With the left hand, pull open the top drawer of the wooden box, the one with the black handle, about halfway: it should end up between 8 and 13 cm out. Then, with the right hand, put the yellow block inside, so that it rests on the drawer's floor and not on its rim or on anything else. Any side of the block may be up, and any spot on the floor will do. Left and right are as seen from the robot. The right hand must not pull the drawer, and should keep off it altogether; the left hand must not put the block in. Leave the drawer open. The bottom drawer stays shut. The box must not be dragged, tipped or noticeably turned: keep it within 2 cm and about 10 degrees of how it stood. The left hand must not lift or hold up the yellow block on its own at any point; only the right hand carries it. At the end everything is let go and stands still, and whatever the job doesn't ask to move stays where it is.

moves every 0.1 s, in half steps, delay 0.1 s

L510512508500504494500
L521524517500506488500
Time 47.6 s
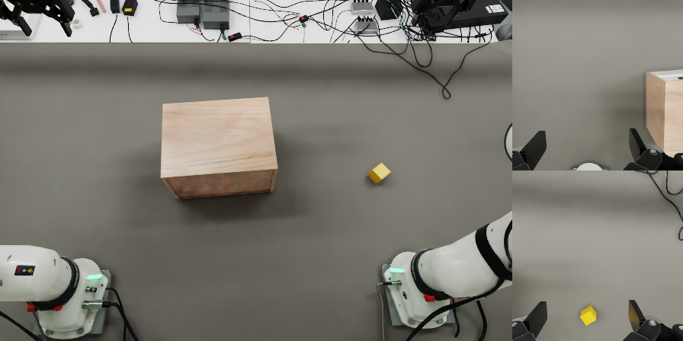C566 R619652423498600499599502510089e627598305 L379641391496600492600504505089e371591281

L547556536501516470500
L568582555500522456500
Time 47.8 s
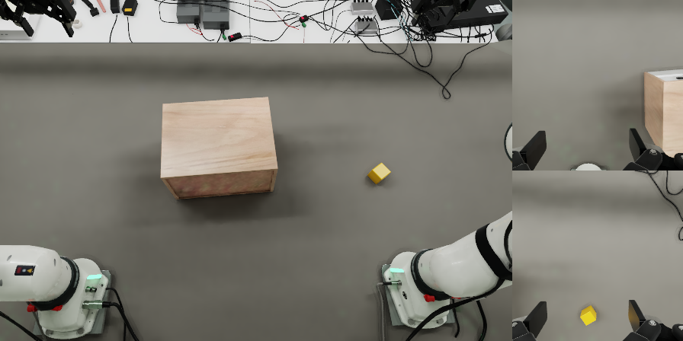C566 R619652423498600499599502510089e627598305 L381642392499600492600502504089e371591282

L583608567500528444500
L593622576500532440500
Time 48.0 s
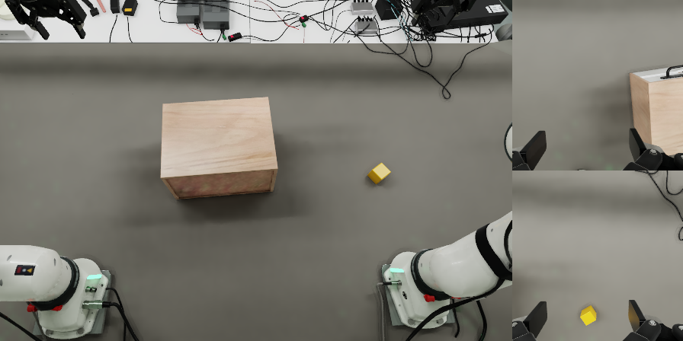C566 R619652423498600499599502510089e627598305 L386648396510599491600490498089e371592284

L601628576501534436489
L607626572501534434489
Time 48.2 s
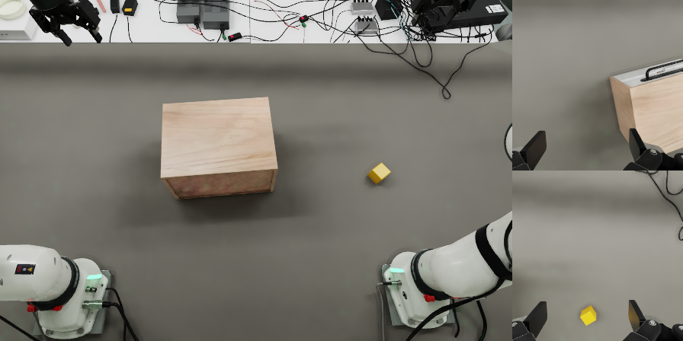C566 R619652423498600499599502510089e627598305 L393657401524596490596475490089e370594289

L611624568501534434478
L614620565503534434488
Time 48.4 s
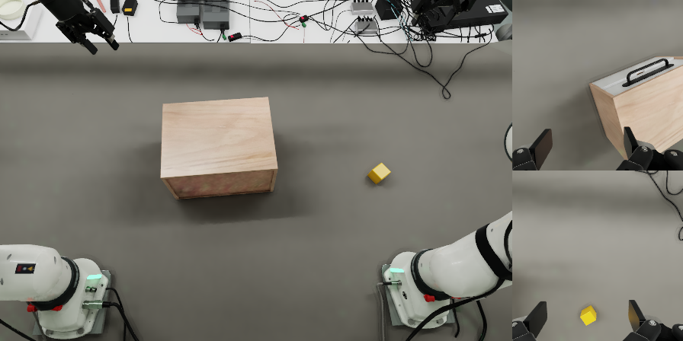C566 R619652423498600499599502510089e627598305 L401668406539591486589459482079e369597296

L618616561503534434478
L620612559505532432488
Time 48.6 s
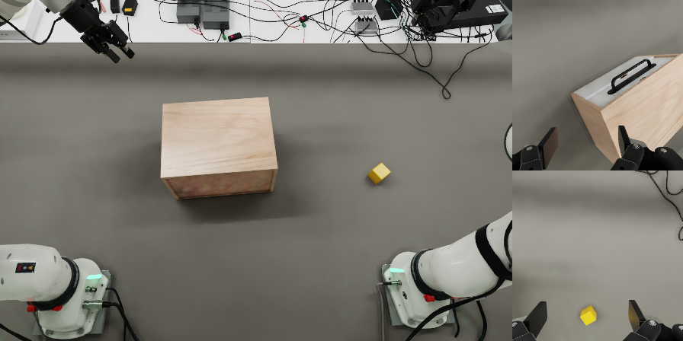C566 R619652423498600499599502510089e627598305 L410678409552583482580445475068e369601304

L624610555505532432478
L626610551505532430488
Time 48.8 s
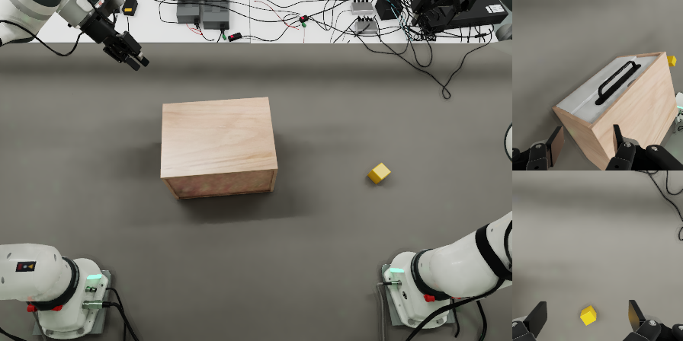C566 R619652423498600499599502510089e627598305 L419688412563574477567433469057e368607312

L629608539505532430478
L631606527503534428488
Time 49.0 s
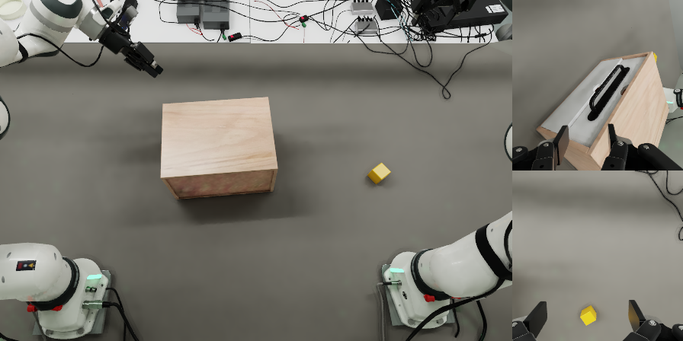C566 R619652423498600499599502510089e627598305 L428698414572563472553423464046e367616320

L620590511503532432489
L610576502501528436500
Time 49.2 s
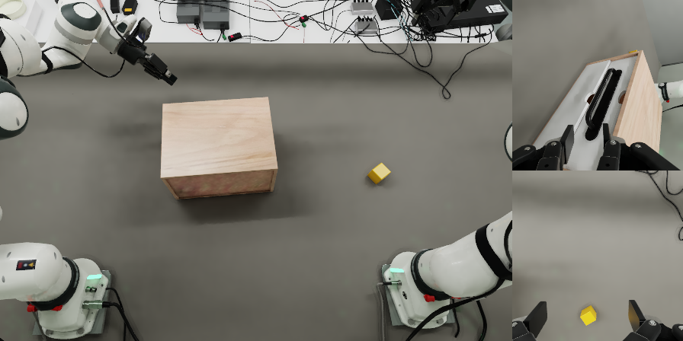C566 R619652423498600499599502510089e627598305 L437708414579551465537416460035e366627328

L584550501502522448500
L564528503502516458500
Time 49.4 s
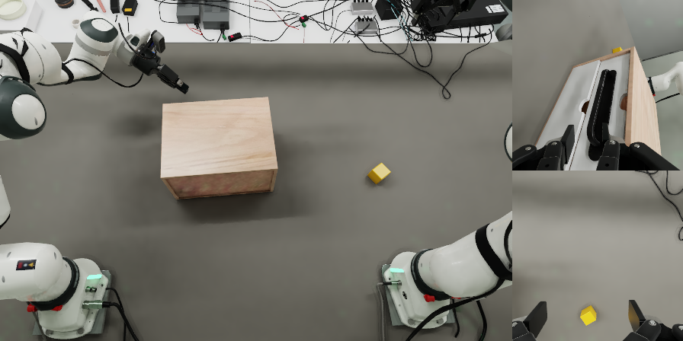C566 R619652423498600499599502510089e627598305 L446716412582539459521411459034e367638334

L538502507503510472500
L520486511505504482500
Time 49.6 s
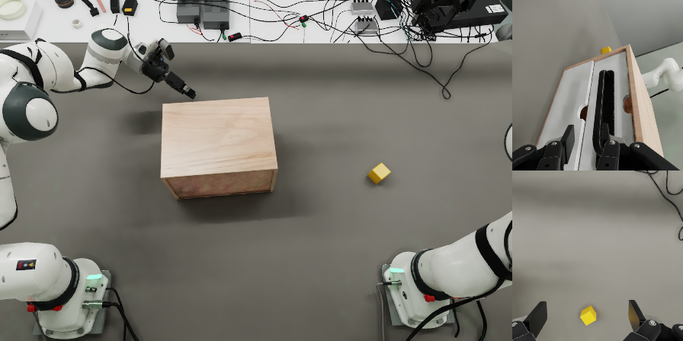C566 R619652423498600499599502510089e627598305 L450720411584531455511410459034e367646338

L512476512504502490500
L508474510504502492500
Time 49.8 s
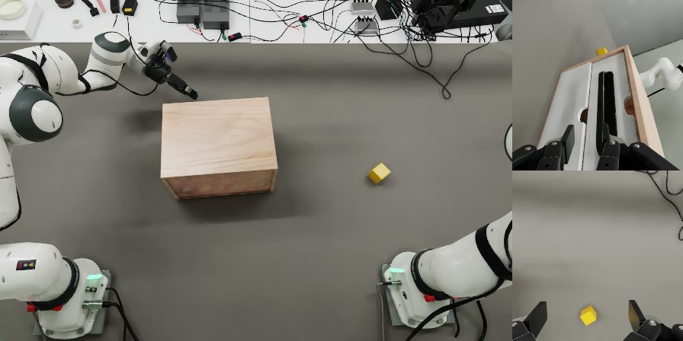C566 R619652423498600499599502510089e627598305 L451721412584529455508410458034e367650339

L508476506502502494500
L510480504502502494500
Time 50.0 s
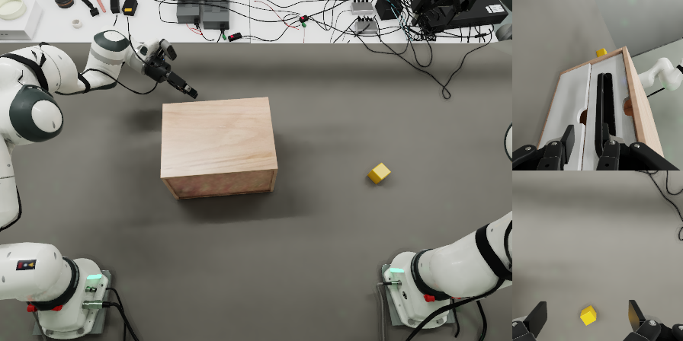C566 R619652423498600499599502510089e627598305 L451720413584529455508410458034e367650339

L510488502
L508494502
